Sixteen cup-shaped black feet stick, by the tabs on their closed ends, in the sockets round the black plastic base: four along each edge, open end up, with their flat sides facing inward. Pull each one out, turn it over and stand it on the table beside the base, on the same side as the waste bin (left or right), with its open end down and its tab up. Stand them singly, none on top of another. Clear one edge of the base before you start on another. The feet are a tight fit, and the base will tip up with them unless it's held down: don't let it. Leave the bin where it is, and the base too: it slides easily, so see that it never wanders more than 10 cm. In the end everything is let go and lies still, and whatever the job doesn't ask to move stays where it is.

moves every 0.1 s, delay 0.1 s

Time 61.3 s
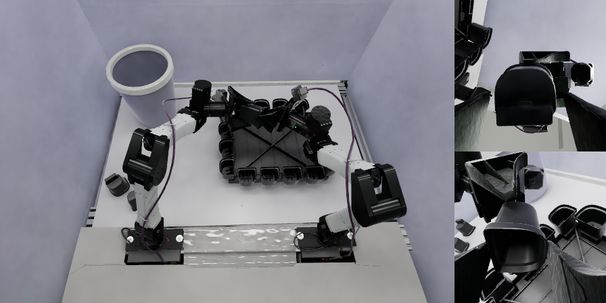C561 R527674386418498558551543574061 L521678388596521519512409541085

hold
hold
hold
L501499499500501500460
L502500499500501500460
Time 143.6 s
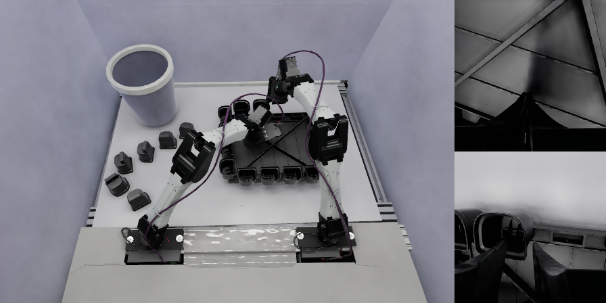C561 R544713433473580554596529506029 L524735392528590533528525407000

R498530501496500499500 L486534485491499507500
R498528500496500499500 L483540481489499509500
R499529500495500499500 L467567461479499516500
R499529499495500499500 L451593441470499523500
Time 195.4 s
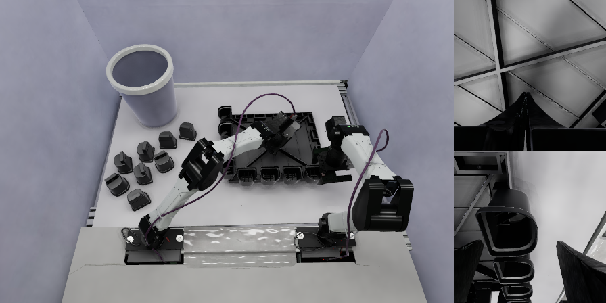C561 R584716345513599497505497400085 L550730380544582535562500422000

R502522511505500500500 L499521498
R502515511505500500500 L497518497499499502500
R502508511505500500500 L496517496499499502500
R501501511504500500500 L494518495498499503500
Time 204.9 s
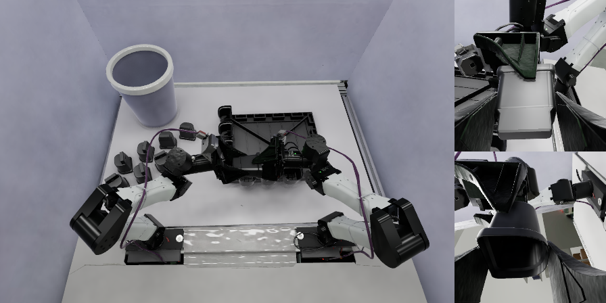C561 R517675334400506507504597477060 L515669334597479508504481402063

R502501500500500500527 L500503500
R502501499500499500525 L498503497
R503501498500498500500 L495502496498503501490
R511504498501498499500 L485508498496501504490
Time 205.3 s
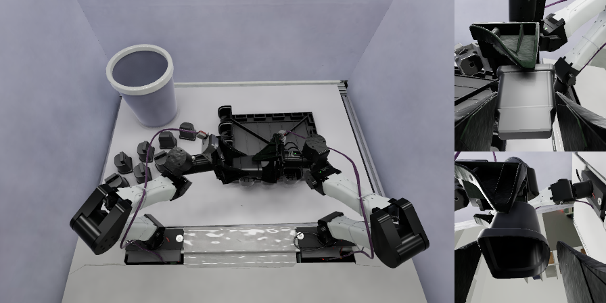C561 R517675334400506507505597476086 L515670334598479507503481402063

R519508499503498497500 L476514501493498506490
R523514504511500493500 L470522503490492511490
R525518509519502490500 L470532501485489515490
R520520511526500486500 L473541499482487519490
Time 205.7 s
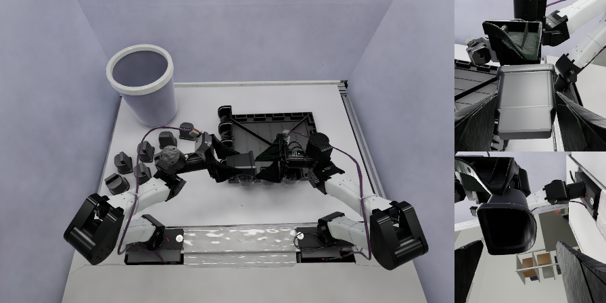C561 R522678336401510508508597479086 L509669335598483512508479403063

R517517514530498484500 L475547501481485522490
R515513516534496481500 L474554504480483526490
R516517517534495479500 L473556505480482529490
R519522517533494476500 L469553506482481532490
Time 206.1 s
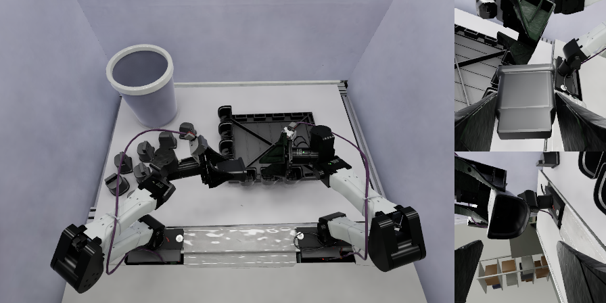C561 R526683339403522512522597505086 L502676333597501524523469408063

R522525517532492474500 L466548505484481533490
R524524516533489471500 L462548502485482536490
R526523515533487470500 L458550498484484539490
R529522513533483468500 L454551496484487543490
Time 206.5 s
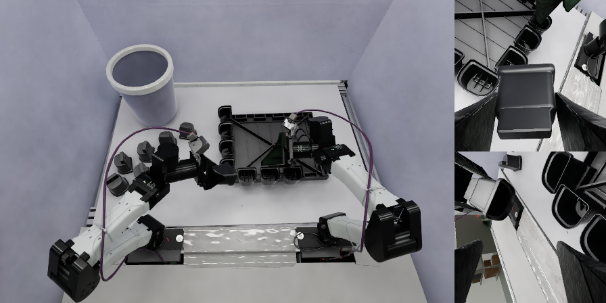C561 R530688344408537514540586532086 L494685335588528537546465418063

R531521512532480467500 L451551494484489545490
R534520510530475466500 L448552494484492547490
R535519508529472466500 L445553493483495548490
R537518505527468467500 L443553493483499547490
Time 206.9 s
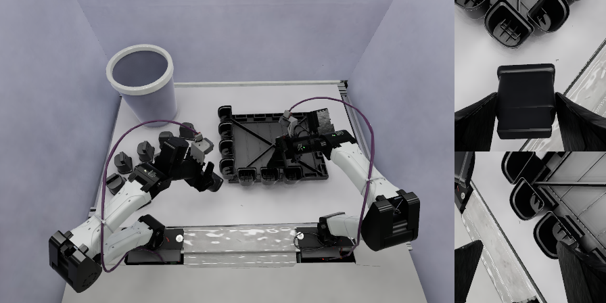C561 R538694349422561514553553566086 L481698334561569538569477431063

R537517502525464467500 L442550495484502545490
R536516500523460469500 L447550497487503537490
R536515499521457470500 L452550500490503529490
R537516497518457474500 L464545499493502519490
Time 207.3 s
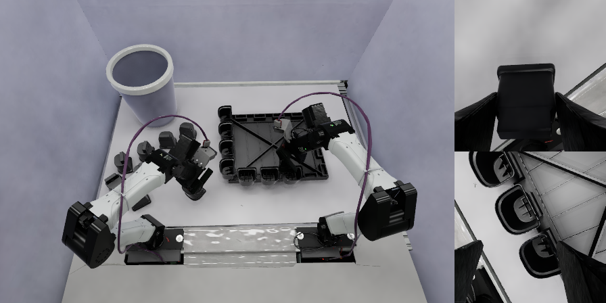C561 R548700350439579508538520590086 L468712334528593524574495433063

R536517497516458477500 L472545494494502512490
R530520496511467483500 L482536491495502507490
R525525495507475488500 L489526494497501504490
R518526491501485492500 L493516497499501503490
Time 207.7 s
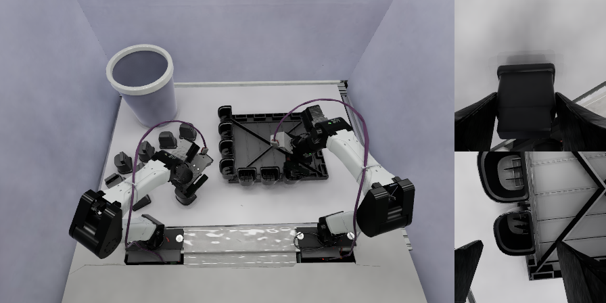C561 R556705350455589502505500600086 L460723332517597517573499432063

R513523490498492495500 L495513497
R507512496500497498500 L494512495498500502490
R504506500 L494512493497500503490
R503503502 L494511493497500503490
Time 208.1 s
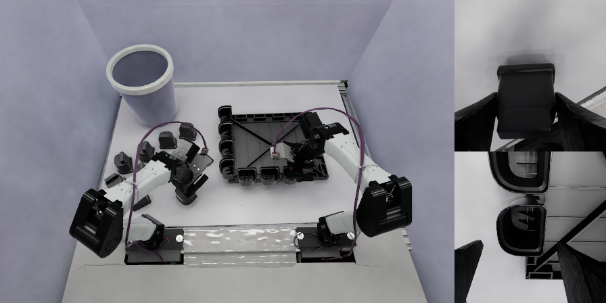C561 R560711346460592497494501600086 L461724333518597518573500431063

R502501502 L493511493497500503490
R502501501 L494510493497500502490
R502501501 L496506496
R502500500 L498502499
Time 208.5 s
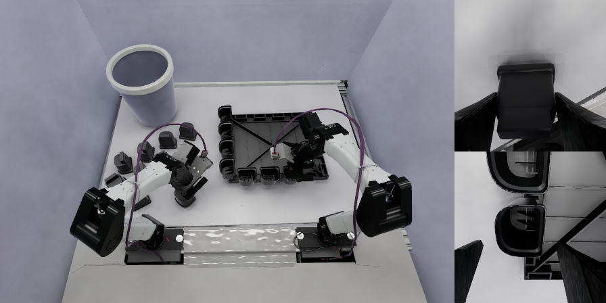C561 R560711347461592497494500600086 L459726331516598516573499431063

hold
hold
hold
hold
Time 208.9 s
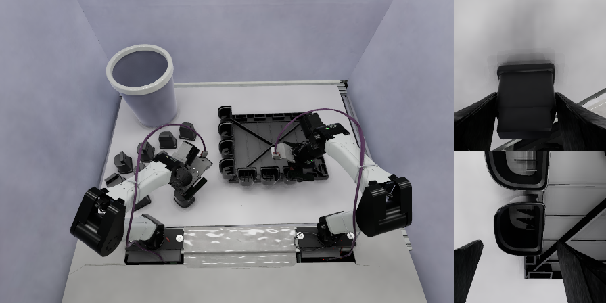C561 R561711347461592498495500600086 L459726331516598516573499431063

L502503501
L503507502
L503507502500500500519
L502504501500500500519
L500498497499500501518
L498494494498500502500
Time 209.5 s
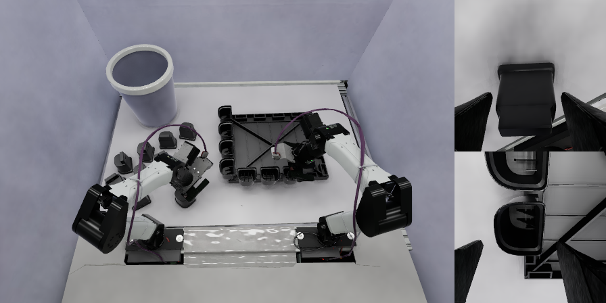C561 R561711347460592498495500600086 L459728332515598515573499431080

L496478491497499502500
L495463489496499502500
L511446503500498500500
L527436516503497498500
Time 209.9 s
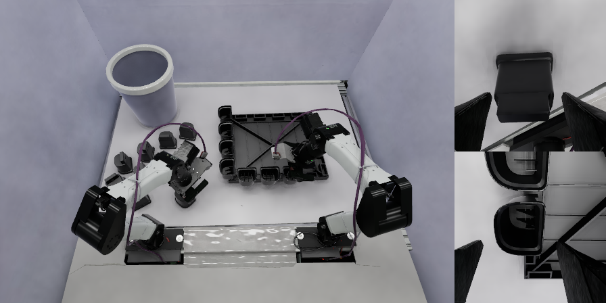C561 R561711347460592498495500600086 L458724330513598513573499432080

L548444528503499497500
L562457532500502498500
L569473536498504499460
L572480539499505498460
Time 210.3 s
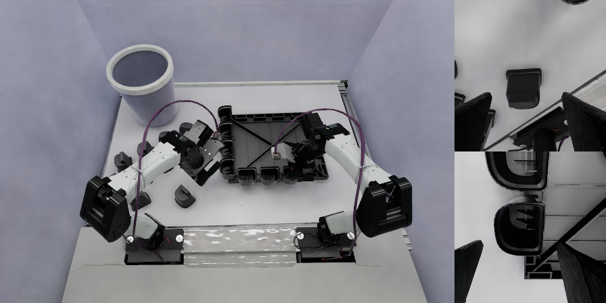C561 R560711347460592498495500600086 L471708340518597518571500430080

L572484543501506496460
L572485545503507495460
L572491547504510494463
L572497548504512493482
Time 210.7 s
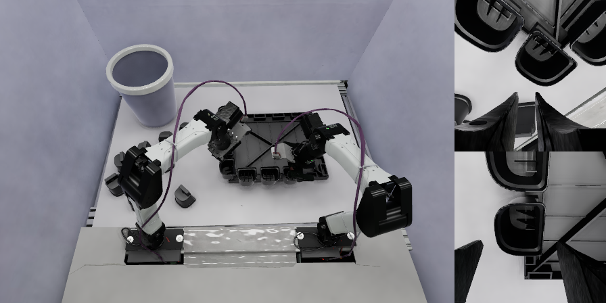C561 R560711347460592498495500600086 L496705359521596518565500424009

L571506550505516492500
L570513551505518490500
L564525550506519489500
L559534550508519488500
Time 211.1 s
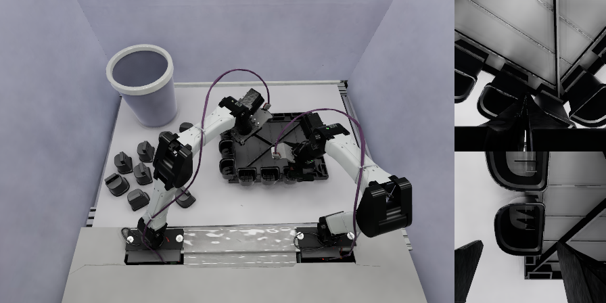C561 R560711347460592498495500600086 L516710378529593521556501417000

L542538535506515490500
L529537523504511492500
L517521512502506493500
L513509506502504494500
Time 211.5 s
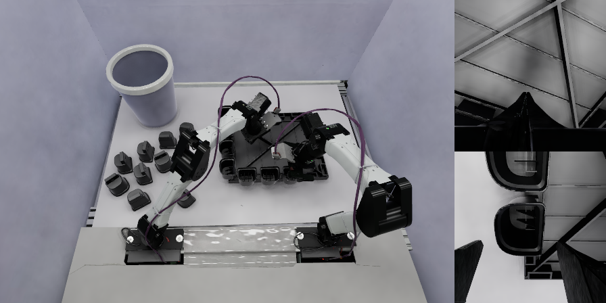C561 R560711347460592498495500600086 L526725387535592519545501411000

L510503502501503495500
L509502500500502496500
L508500499499502496500
L508500498499502497500
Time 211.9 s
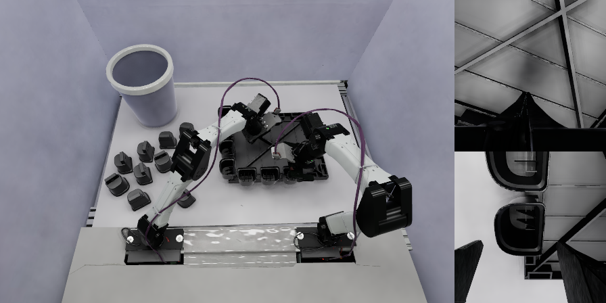C561 R560711347460592498495500600086 L527727389538590521543502410000

L507500498499502497500
L507500498499502497500
L506500498499501497500
L505500498
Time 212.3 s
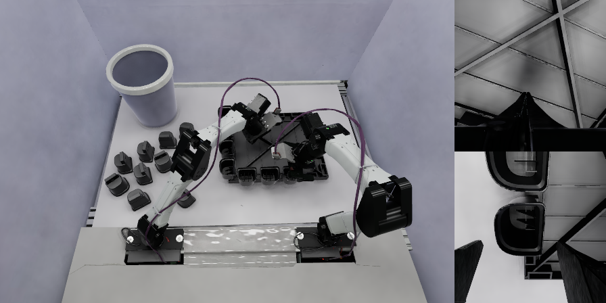C561 R560711347460592498495500600086 L528727389539590520543501410000

L503500499
L501501499
hold
hold
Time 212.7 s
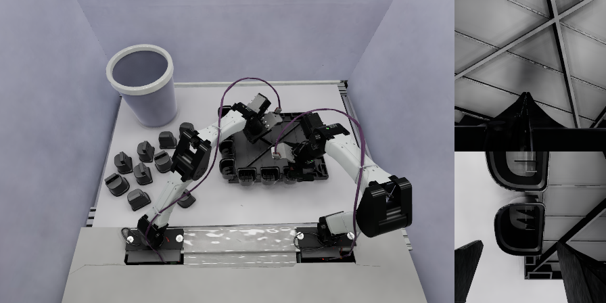C561 R560711347460592498495500600086 L529727389541589519542500409000

hold
R499510499 L501509499
R498519499 L502517500500500501500
R496526499 L501522500
R494527504 L501523500
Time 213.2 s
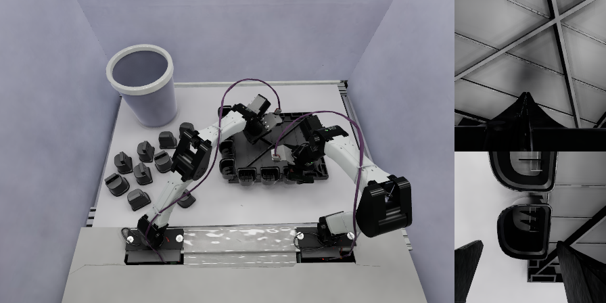C561 R561715345461592496495502600086 L529729389541589519542500409000

R493525508 L499519500500500501500
R492524509 L500514501500500501500
R492518508 L499511500500500501500
R493511507 L497512497499500502500
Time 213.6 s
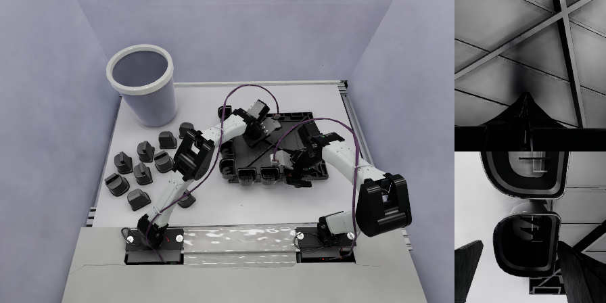C561 R561721345460592497495501600086 L529735388540590518542499409000

R494505507 L495515495497500503500
R495503505 L492520493496500505500
R496502504500500500460 L490524491495500506500
R496502503499500500460 L488529488494500507500
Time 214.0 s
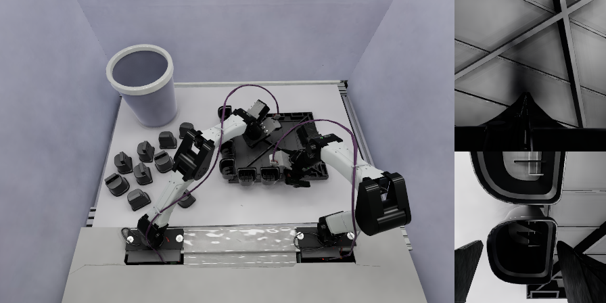C561 R560722346460592498495500600080 L529736388540590518542499409000

R496502503499500500460 L485535485492500509500
R496502501499500500460 L482541482491500511500
R496501501499500500460 L466566466484500518500
R496501501499500500460 L450591450476500526500
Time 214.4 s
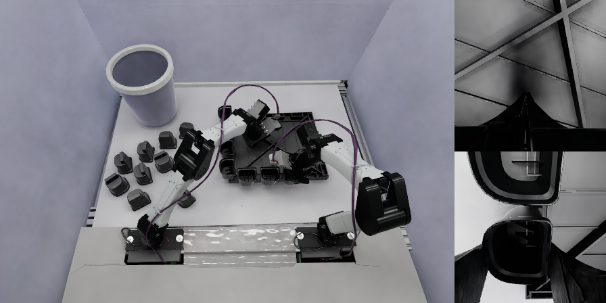C561 R560722346460591499496499600060 L529736388540590518542499409000

R494497505501500501490 L433610434470500533500
R492492510503499502490 L418626419464500540500
R490486514506499504490 L420621422465500539500
R487480519509498506490 L421619422465500538500
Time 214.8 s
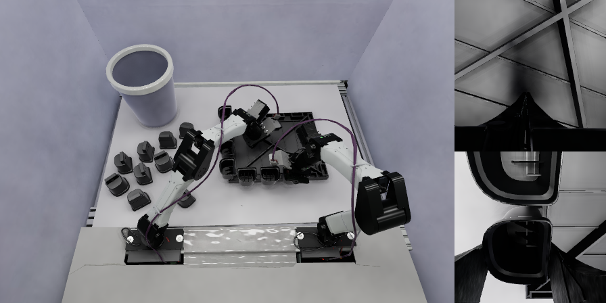C561 R560722346460592499496500600060 L529736388540590518542499409000

R486473521511498507490 L421618422465500538500
R484465523513498508490 L421618422465500538500
R484457523513498508490 L421618422465500538500
R484449522513498508490 L421618422465500538500
R485451522513498508490 L421618422465500538500
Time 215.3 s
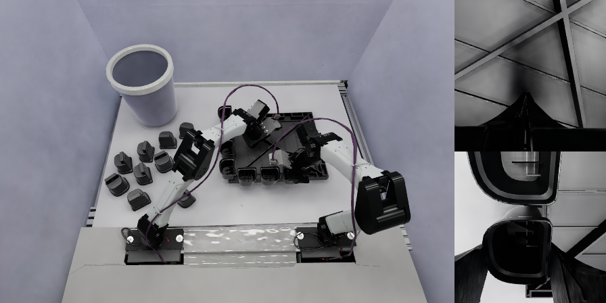C561 R560721346460592498496500600060 L529736388540590518542499409000

R485457522514498508490 L421618422465500538500
R489469517512498506490 L421618422465500538500
R495486506507498503490 L421618422465500538500
R496491505505499502490 L421618422465500538500
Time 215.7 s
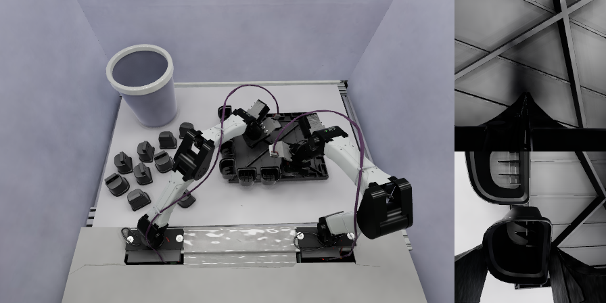C561 R557712351455589505495492600060 L529736388540590518542499409000

R497491505504499502490 L421618422465500538500
R497491505504499502490 L421618422465500538500
R497492505504499502490 L421618422465500538500
R498493504504499501490 L421618422465500538500
R499496503 L421618422465500538500
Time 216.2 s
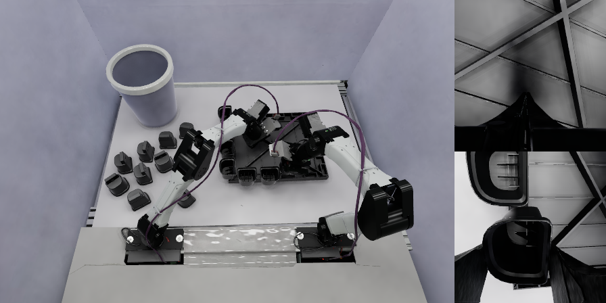C561 R556710351454588506495490599060 L529736388540590518542499409000

R499498503 L421618422465500538500
R500500503 L421618422465500538500
R500501502 L421618422465500538500
L421618422465500538500
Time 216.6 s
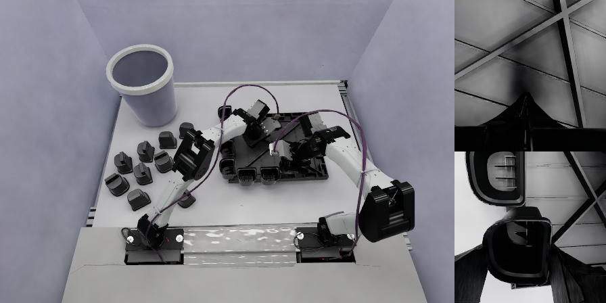C561 R556709352453588508495488599060 L529736388540590518542499409000

L421618422465500538500
L421618422465500538500
L421618422465500538500
R501502499 L421618422465500538500
L421618422465500538500
L421618422465500538500
L421618422465500538500
L421618422465500538500
L421618422465500538500
L421618422465500538500
L421618422465500538500
R502498498498502499490 L435602436471500532500
R503495497498503498490 L449586450477500526500
R505479499502512497490 L463565464483500519500
R506464502506520496490 L477545479489500512500
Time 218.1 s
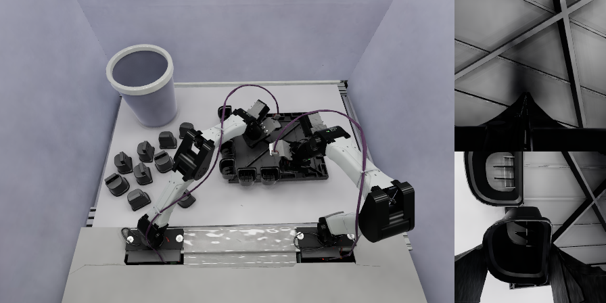C561 R556709352453588509495487599060 L529736388540590518542499409000

R502442503515531502490 L488521490495500507500
R497426504521538508490 L496498498499500502500
R491423503524542518490 L494483493496498501500
R485424508524544527490 L491467489494496500500
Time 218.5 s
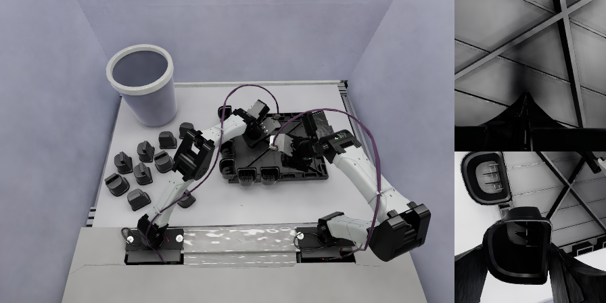C561 R554694352455584531515473595060 L529736388540590518542499409000

R479434511521543537490 L483444481486490497500
R475441513518541544490 L478420478480483493500
R471451513514537550490 L472398478476476489540
R469456513512533554490 L466384477474471487540
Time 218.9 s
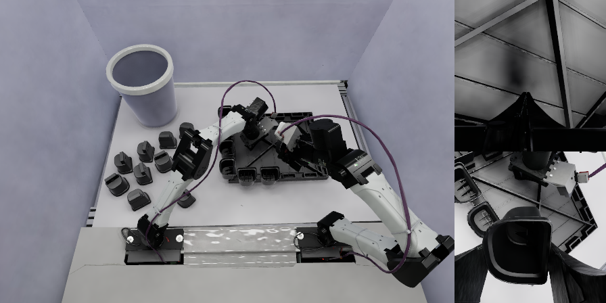C561 R546675350447559561552466578060 L525730383539592507549486414004

R467460513509529559490 L461384471471468486540
R465459513508526562490 L459392462467468486540
R465460512505522564490 L459404456463467486540
R464459511503519566490 L460412454461467486529
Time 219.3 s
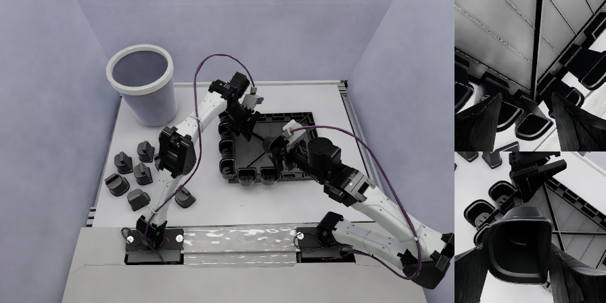C561 R536671349441534573575488565060 L516705382549587501567464435057

R466463510501516566490 L461418454459467486508
R467465508500513565490 L462422454458467486500
R469471507498510562490 L464433452456467485500
R472473505498508560490 L467442453455467485500
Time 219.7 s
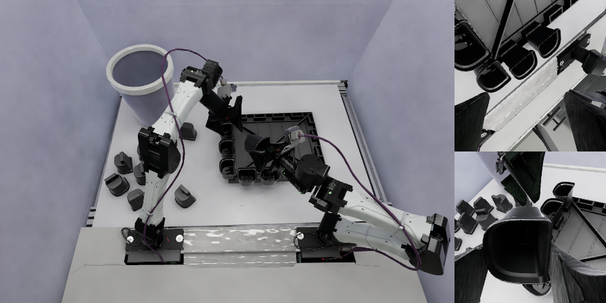C561 R520669349440504580576533556060 L502683373563577490575436483085

R475477504497506556490 L475454456456468485500
R477481503496505552490 L482460462459469484500
R481488503496504542490 L494473467465475486500
R484494502497503534490 L503483472472480488500
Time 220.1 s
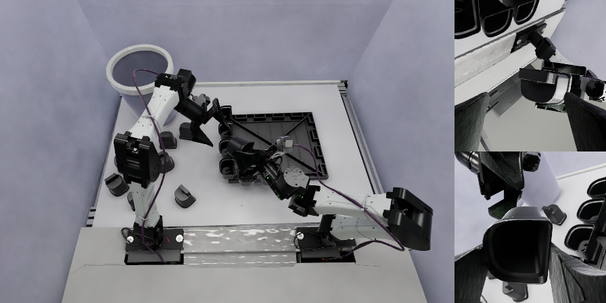C561 R507673349443488582559563550060 L493676361575563482565433536085

R492493502498503524490 L509487479482487491500
R497493502499503518490 L509489484488492493500
R504488501500504514490 L509486490495496494500
R507488502500504511490 L510485491498498495500
